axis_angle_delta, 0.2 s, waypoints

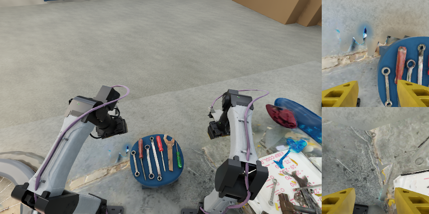R 294 -292 223, 7 -1 -100, 25 -97 3, 42. L 255 153 286, 29 -9 -95, 23 -96 16, 41. Camera -88 -35 837, 67 1 -75, 3 -100 1

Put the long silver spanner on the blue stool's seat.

done
